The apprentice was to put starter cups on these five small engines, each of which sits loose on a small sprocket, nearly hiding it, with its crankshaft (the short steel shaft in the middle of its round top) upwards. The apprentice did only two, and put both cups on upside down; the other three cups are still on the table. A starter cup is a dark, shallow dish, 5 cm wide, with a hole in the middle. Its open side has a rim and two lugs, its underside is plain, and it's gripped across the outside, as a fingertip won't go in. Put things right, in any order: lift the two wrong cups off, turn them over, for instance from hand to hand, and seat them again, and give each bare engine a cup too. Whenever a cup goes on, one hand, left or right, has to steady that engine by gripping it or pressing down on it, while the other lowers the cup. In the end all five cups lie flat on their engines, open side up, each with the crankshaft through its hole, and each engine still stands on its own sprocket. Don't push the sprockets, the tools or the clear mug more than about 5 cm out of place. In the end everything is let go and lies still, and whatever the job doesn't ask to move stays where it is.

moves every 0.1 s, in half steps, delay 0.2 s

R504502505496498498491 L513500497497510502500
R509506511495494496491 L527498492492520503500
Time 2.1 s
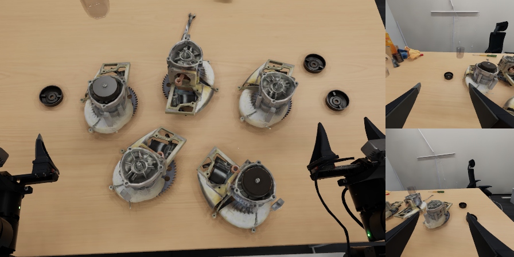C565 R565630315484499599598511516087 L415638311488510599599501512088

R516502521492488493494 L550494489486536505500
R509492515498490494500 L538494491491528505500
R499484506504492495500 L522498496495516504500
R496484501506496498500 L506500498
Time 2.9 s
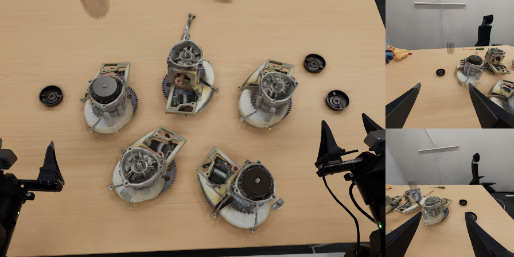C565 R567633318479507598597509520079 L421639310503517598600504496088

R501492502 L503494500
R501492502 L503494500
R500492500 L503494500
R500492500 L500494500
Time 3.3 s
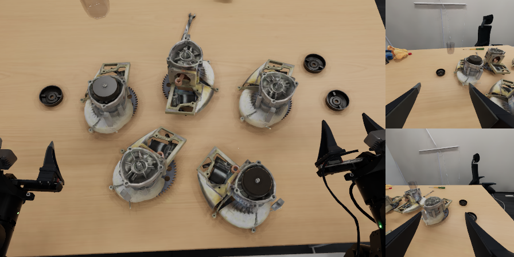C565 R567633318479506598597509520079 L421639310503517598600504496088

R500492500 L500494500
R500494500 L500494500
R503494500 L503494500
R503494500 L503494500
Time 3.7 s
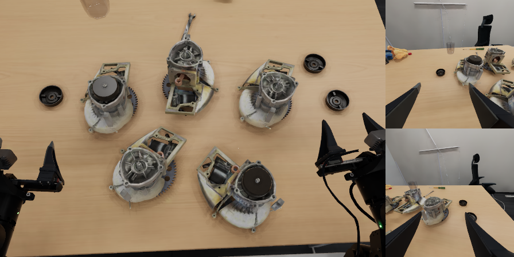C565 R567632318479506598597509520079 L421639310503517598600504496088

R500494500 L500494500
R500494500 L500494500
R500494500 L500494500
R500496500 L500494500
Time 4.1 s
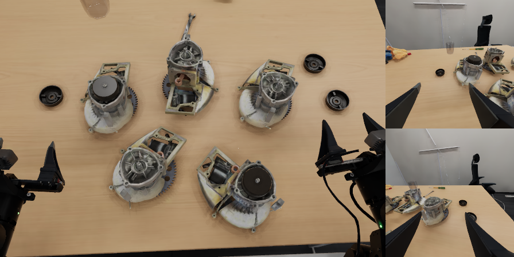C565 R567633318479506598597509520079 L421639310504517598600504496088

R500498500 L500494500
R500500500 L500494500
L500494500
R503496500 L500494500
R503496500 L500494500
R501496502 L500494500
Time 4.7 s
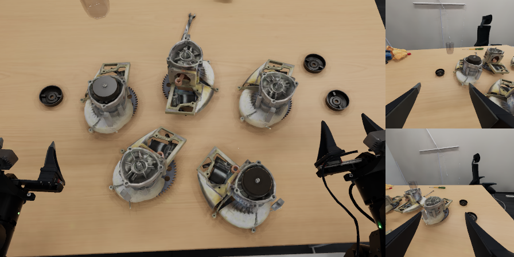C565 R566633318479506597597509521079 L421639310504517598600504495088

R501496502 L500494500
R503494500 L500494500
R503496500 L500494500
R500496500 L500494500
R500496500 L500494500
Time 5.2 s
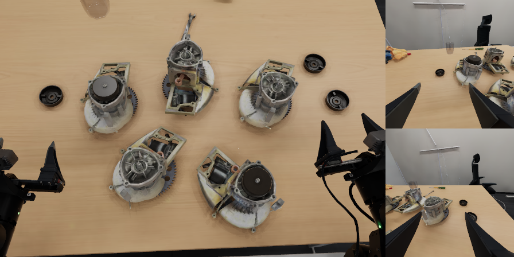C565 R567633318479506598597509521079 L421639310504517598600504495088

R503496500 L500494500
R503496500 L500494500
R500496500 L500494500
hold
hold
hold
L500500500
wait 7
R506502508496496498500 L513496500496510501500
R511504514492494496500 L527490499492520503500
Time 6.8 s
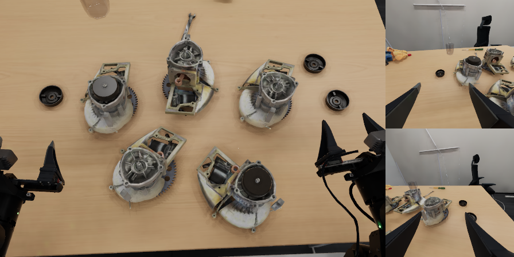C565 R567633318479505598598509520079 L421638310504516599600504495088

R518506524487486490500 L552480495489536506500
R524506534485480487500 L567478491485548507500
R533512545481472482500 L577484485482556509500
R538516552478468479500 L581488480482560509500
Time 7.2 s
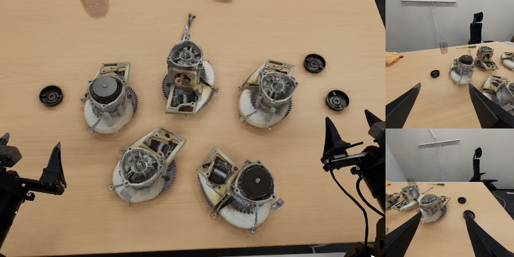C565 R571635323475517595597508524079 L428635310521523595597506477088

R544522557473464475500 L583494473480562510500
R545530558468462475500 L582496469480562510500
R544540557466460476500 L581502465480560510500
R543548552464460477500 L580506460479560509500
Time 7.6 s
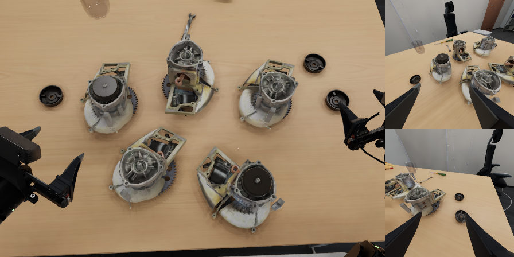C565 R582639337460541582590501543079 L445633305555537575579507439088

R533572545467464480500 L575512457481558508500
R525592539468468482500 L568516454483554508500
R510592520477478487500 L560524463486542505500
R496578508487486493500 L553530477490532503500
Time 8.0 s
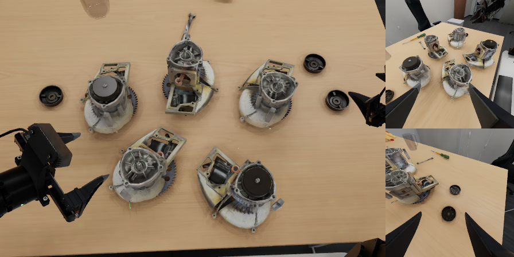C565 R590653347452561563580501560079 L458635298574548547553502415088

R490552500496492498500 L535526493494518502500
R493534501 L521520501497508500500
R496514498 L510510503
R495506496 L504504502
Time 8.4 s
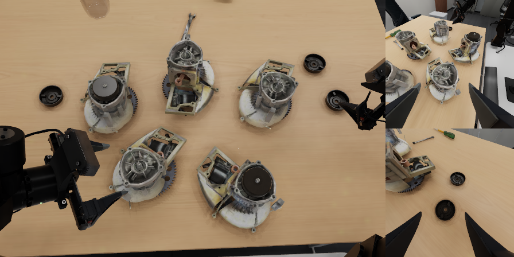C565 R590662348451565559577500563079 L465640297578551537542500409088

R494502495
R494502495
R494502495
R495502494
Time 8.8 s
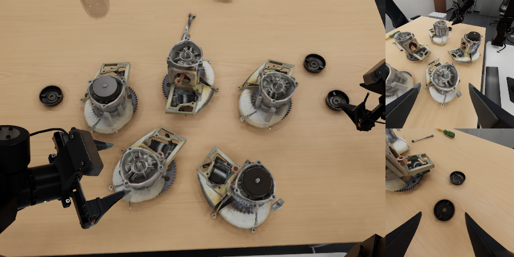C565 R590663348452565559577500563079 L465640297578550537542501409088

R495502494
R494502495
R494502495
R495502494
R495502494
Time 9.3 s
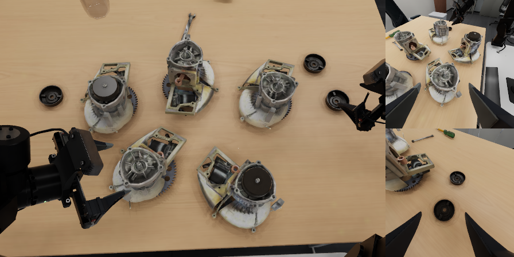C565 R590663349452565559577500564079 L465641297578551536542499409088

R494500495
R494500495
R490518503 L512522506
R486532511500500500500 L525544513
R484542512 L528550519
R487538513 L524542524507496499500
R491532507 L516532521507496499500
R492528503 L511526517507496499500
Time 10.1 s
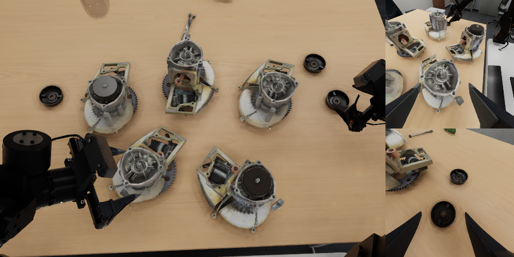C565 R588670351453565559577498564079 L470651298578552534542497409088

R494520499 L507516512506498498500
R495514496 L503510510
R495506494 L501500507
R495504494 L501496504
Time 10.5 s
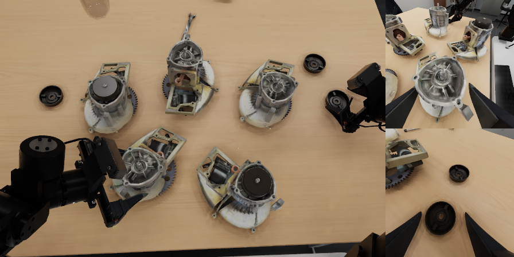C565 R588673352453565560577498563079 L471655300578552536543498410088

R495504494 L501496504
R495502494 L501496504
R495502494 L502496503
R495502494 L501496502
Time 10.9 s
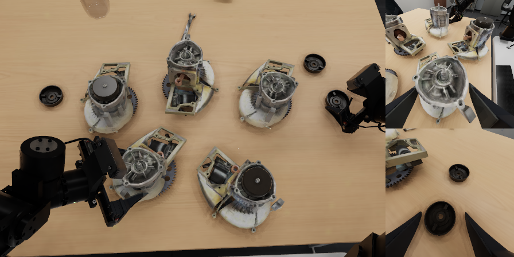C565 R588673352453565560577498563079 L471655300578551536543499410088

R495502494 L501496502
R494502495 L500496503
R494502495 L501496504
R495502494 L502496503
R495502494 L502496503
R495502494 L502494503
R495502494 L502494503
R495502494498500504460 L501494504503500500465
R495500496498500504460 L500494503503500500465
R496498498500500503460 L500494503503500500477
R497498500501498502460 L501496502503500500485
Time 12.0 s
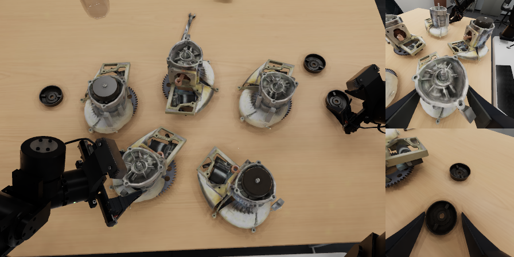C565 R587674351452565559577499563054 L471655300578551536543499410068

R497498500501498502460 L501496502503500500485
R497498500501498502460 L502494503503500500485
R496498501 L501494504
R496498501 L500496503
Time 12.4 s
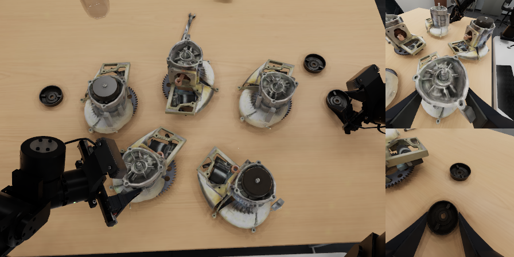C565 R587674351452565559577499563054 L470655300578552536543499410068

L500496503
L502494503
L502494503
L501496504
L500496503
L501494504
L502494503
R500472500 L501498502
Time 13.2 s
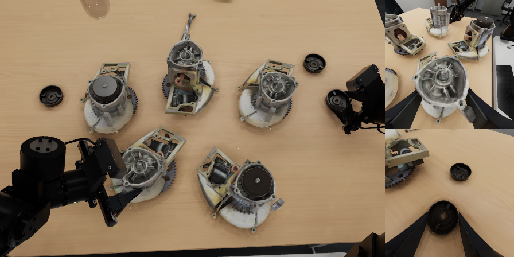C565 R587674351452565559577500564054 L470655300578552536543499410068

R500448500 L498500501500500500490
R496402498
R489374496
R461368480498492501490
R435378465497486502490
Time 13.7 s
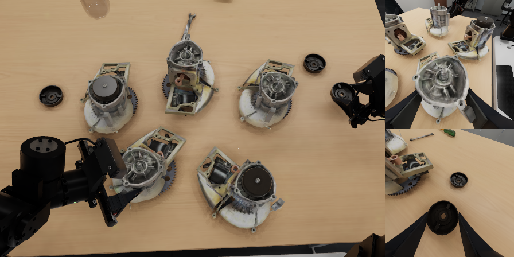C565 R586655351451564559576498564054 L470655300578552536543499410068

R403410447496478501490
R385432437497474500490
R376454432497472500490
R376464429497472500490
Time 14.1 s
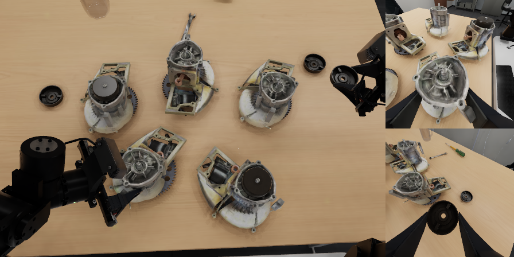C565 R570639344444564552567499574054 L470655300578551536543498410068

R376474432497472500490
R376478432499474498490
R376482435498474497490
R378482438499476498490
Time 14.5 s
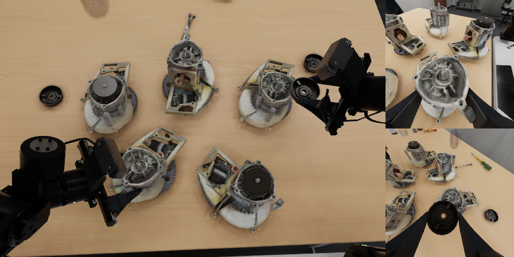C565 R542633328433564537547500588054 L470655300578551536543499410068

R378486441499476498490
R378486441502476499490
R376490442502476499490
R375494443502476499490
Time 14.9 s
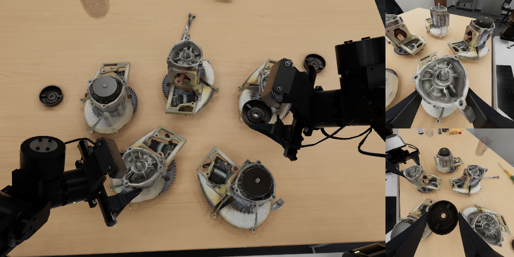C565 R520631316427565523530501595054 L470655300578552536543499410068

R373504447503478500490
R371510451506478501490
R375512466506482501490
R379514478504484502490
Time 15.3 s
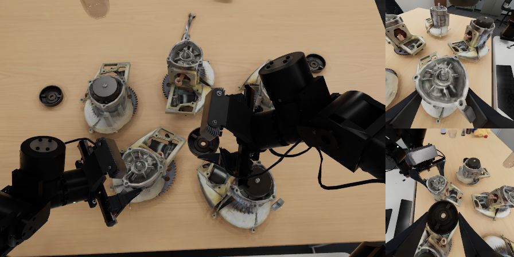C565 R496633303425566507510501599054 L470655300578552536543499410068

R399512495505492504490
R417510504505496504490
R441502513505500504490
R459498512
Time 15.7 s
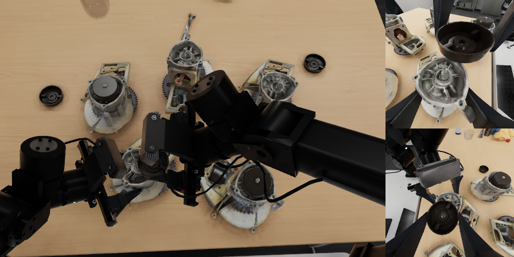C565 R476637298425567499500502600054 L470655300578552536543499410068

R479494512504504502490
R490490510504504502490
R496490511504504502490
R497492510504504502490
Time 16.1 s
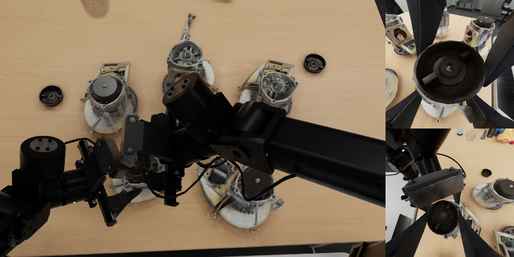C565 R472638299425566498499501600054 L470655300578552536543499410068

R497492510504504502490
R497492510504504502490
R497492510504504502490
R497494510504504502490
R496492508
R496494505
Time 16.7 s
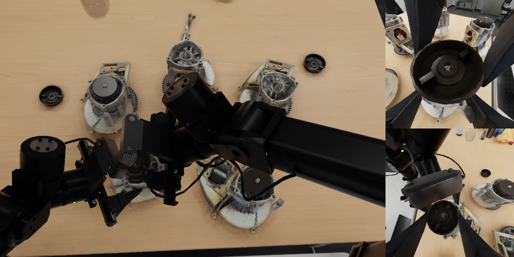C565 R471638299425566499499500600054 L470655300578552536543499410068

R498494504
R498494504
R498496504
R498496504
R498496504
R498496504
R498496504
R500496503
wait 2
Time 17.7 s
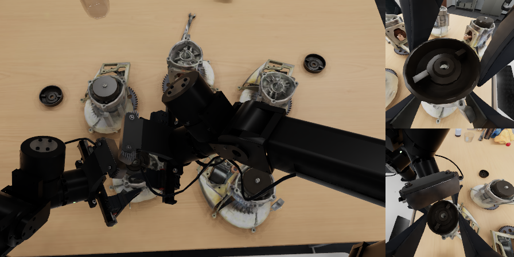C565 R471638300425566500500500600054 L470655300578552536543499410068

R502502503
R505506506
R505516506
R503522500
R500522497
R500522497
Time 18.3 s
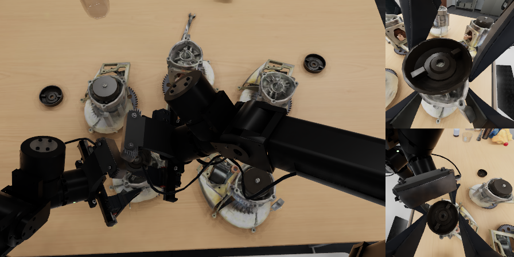C565 R472639301424566501501499600054 L470655300578552536543499410068

R500522497
R500520497
R500520497
R500516497
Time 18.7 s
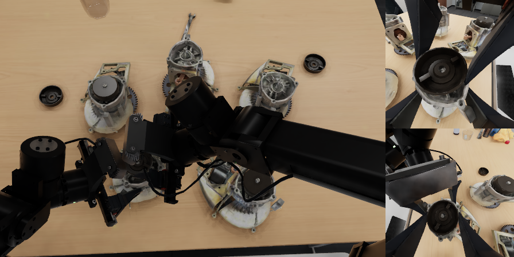C565 R472642301425566502501499600054 L470655300578552536543499410068

R500510497
R500506497
R500506497
R502506496
